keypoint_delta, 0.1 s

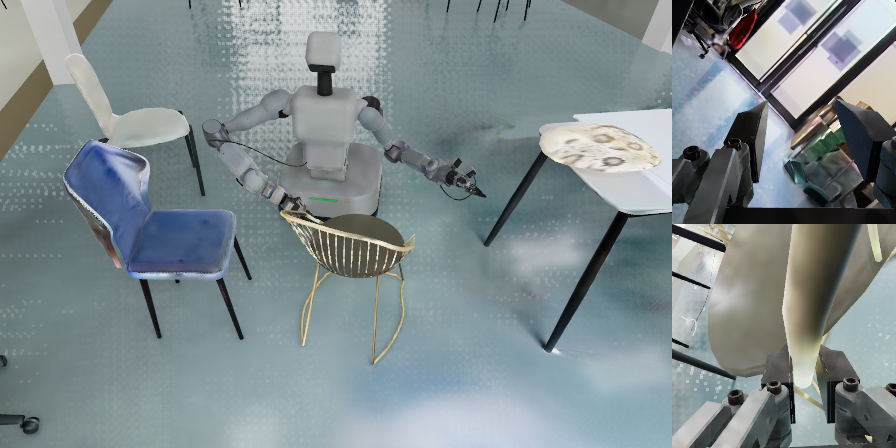R -74 1245 1518, 84 46 -29, -55 71 -45, 14. L 623 1121 1549, 48 -16 -86, -65 -72 -23, 44. Camera 1707, 1 64 77, 100 -2 0

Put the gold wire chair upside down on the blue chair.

R472497487495510498511490510 L480536484466507487483503486
